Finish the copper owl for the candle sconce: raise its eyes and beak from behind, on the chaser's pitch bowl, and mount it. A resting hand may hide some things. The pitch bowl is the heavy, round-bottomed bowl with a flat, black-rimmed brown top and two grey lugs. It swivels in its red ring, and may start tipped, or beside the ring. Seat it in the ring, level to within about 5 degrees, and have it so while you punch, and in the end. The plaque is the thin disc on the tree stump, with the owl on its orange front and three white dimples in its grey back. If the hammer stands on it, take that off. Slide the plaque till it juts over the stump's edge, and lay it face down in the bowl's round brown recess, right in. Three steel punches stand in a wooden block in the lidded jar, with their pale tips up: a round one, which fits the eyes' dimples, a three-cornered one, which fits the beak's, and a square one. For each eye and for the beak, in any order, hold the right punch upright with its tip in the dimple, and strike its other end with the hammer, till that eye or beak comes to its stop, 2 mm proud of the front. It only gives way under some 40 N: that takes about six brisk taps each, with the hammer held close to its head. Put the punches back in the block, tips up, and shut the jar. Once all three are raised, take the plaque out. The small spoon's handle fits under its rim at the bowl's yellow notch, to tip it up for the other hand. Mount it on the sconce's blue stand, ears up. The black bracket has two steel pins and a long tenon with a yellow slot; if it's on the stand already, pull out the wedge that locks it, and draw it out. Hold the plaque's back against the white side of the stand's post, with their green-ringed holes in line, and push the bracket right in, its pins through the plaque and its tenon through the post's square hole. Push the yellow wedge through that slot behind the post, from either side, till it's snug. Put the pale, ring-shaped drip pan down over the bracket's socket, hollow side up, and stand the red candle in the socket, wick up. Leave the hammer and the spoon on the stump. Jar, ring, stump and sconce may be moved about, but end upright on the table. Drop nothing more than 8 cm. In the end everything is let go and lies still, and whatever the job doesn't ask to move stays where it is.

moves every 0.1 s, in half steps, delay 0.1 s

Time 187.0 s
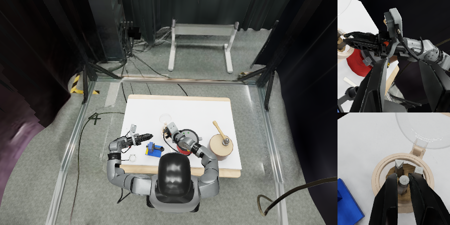C560 R496774378447555565578502562020e550734319 L477745356595508532524418448036e434733300

hold
hold
hold
hold
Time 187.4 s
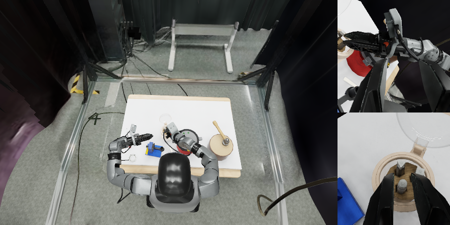C560 R496774378447556564578502562019e550734319 L477745356595508532524418448036e434733300

hold
R496486502491510493500
R490476505481522488500
R486484503475528486500
R490502499473528486500
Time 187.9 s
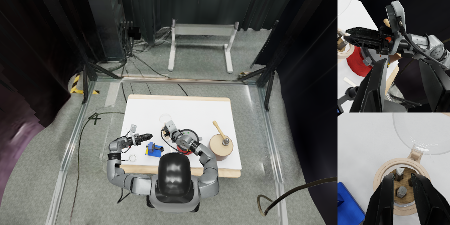C560 R493770379456562565583502555019e545732321 L477745356595508532524418448036e434733300

R498518500473530484500
R498518502475530484500
R504516502483520487500
R508512499489510493500
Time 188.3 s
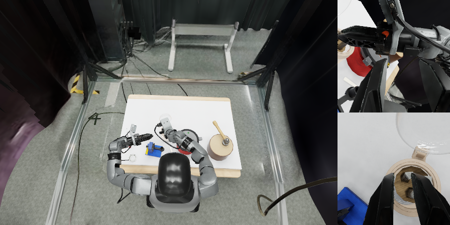C560 R491771380471573561591501541019e537729324 L477745356595508532524418448036e434733300

R510508501496504496500
hold
hold
hold
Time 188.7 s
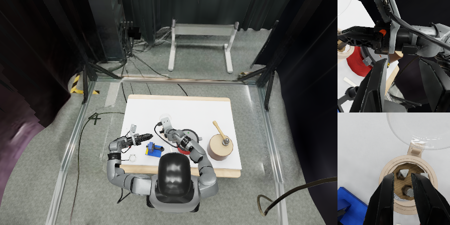C560 R493772380474575561592501539019e536728324 L477745356595508532524418448036e434733300

hold
R498510502
R498518506500502500500
R501520510502504498500
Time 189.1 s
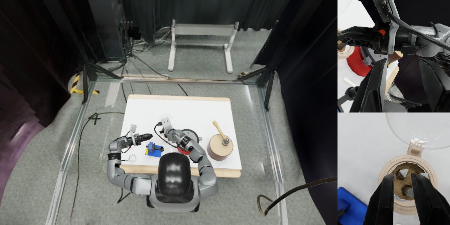C560 R493773380474575560592501539019e535728324 L477745356595508532524418448036e434733300

R503516512504504498500
R505512510
R503512510502504498500
R501514510
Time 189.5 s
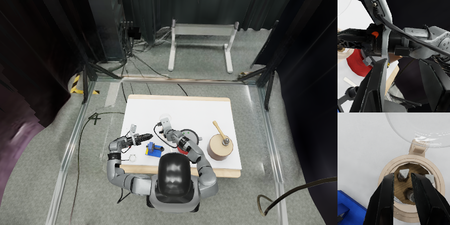C560 R492776381475575561593502537019e532728324 L477745356595508532524418448036e434733300

R503514508
R508512505
R508508501
R506508500500500496481
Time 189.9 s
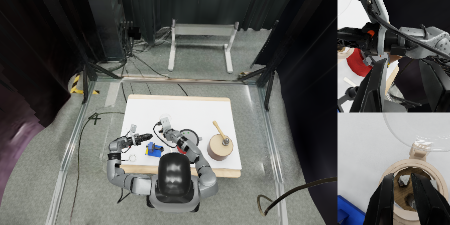C560 R492777382475575562593502536019e530727324 L477745356595508532524418448036e434733300

R506508498500500496481
R506508498500500496490
R504508498500500496490
R504508498500500496490
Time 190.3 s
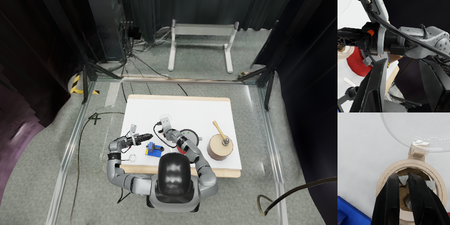C560 R492777383475575562594502535011e530727324 L477745356595508532524418448036e434733300

R506508498
R506508496
R504508496
R504508496
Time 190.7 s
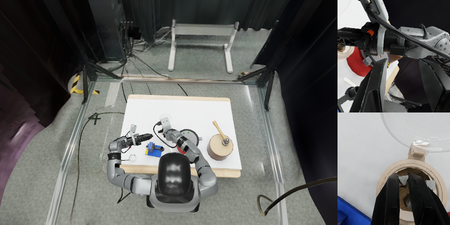C560 R492777383476575562594501535011e529726324 L477745356595508532524418448036e434733300

R504508496
R504508496
R504508496
R504508496
R504508496
R504508496
R504506498
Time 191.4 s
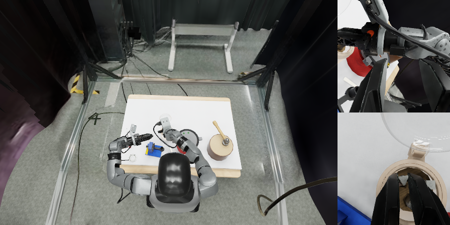C560 R492777383476574562594501535011e530727324 L477745356595508532524418448036e434733300

R504506498
R502482498
R502456498
R494414497
R490382499
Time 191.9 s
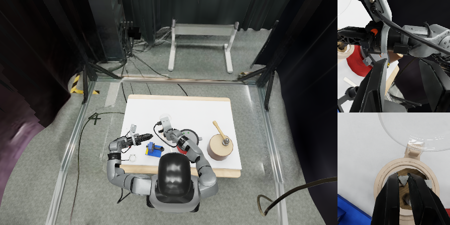C560 R493774382478576562594499535011e531726324 L477745356595508532524418448036e434733300

R488366499502498506490
R490362499500498506490
R492408499500498506490
R492454497498498506490
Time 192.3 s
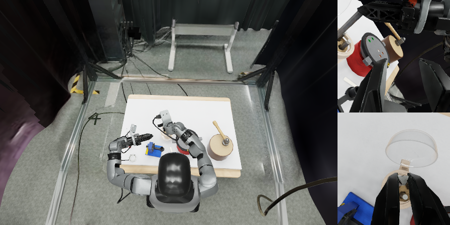C560 R493753382478575562593498535011e535721327 L477745356595508532524418448036e434733300

R511482483525496516490
R528480470552494526490
R531462459575492534490
R518442456585486535490e604572425
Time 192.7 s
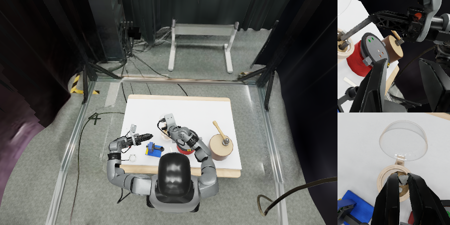C560 R499755378473565571593501536011e545729322 L477745356595508532524418448036e434734300

R517438458585486537490e594550418 L535480507476502482500
R520444456585486535490 L569462512453506462500
R512446453579484536490 L585474513440508451500
R523446458577488532490 L581502507438508451500
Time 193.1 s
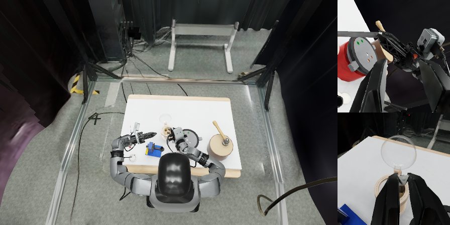C560 R504752370460524588591501541011e560741307 L484742358596500530512409461036e438736304

R528450454581488533490 L575526512440506455500
R540460447587488535490 L577532514442506455500
R534466453575490528490 L567532513451506464500
R525472462556490519490 L557528507460506473500
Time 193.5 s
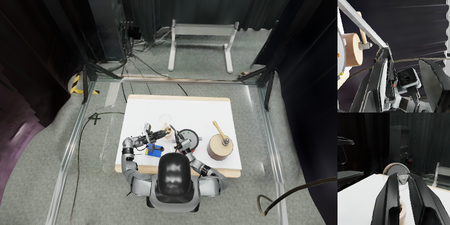C560 R510747361455470584588499547011e562746294 L499746361593481530480402498036e449741311

R524480474537494513490 L545514506477504486500
R522486476531496513490 L545504506487504491500
R517490485521498508490 L528498504496504496500
R509492491510500505490 L518496501
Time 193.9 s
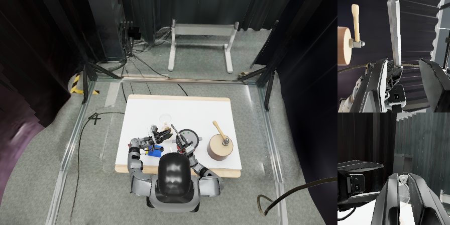C560 R513745358455454576587496549011e558748293 L505748362592478532474404509036e454742313

R506492498 L510498497
R504492498 L508496497
R504494498 L508496497
R504494498 L510496495
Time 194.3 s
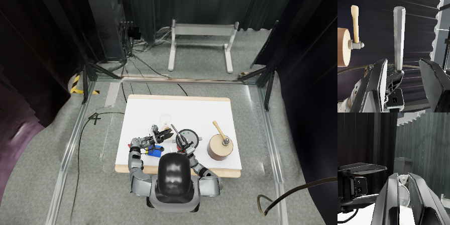C560 R513744357455452575587495549011e557749294 L505748363592478532474404509036e455742313

R504496498 L510496495
R504496500 L510496495
R504496500 L508496495
R504496500 L508496495
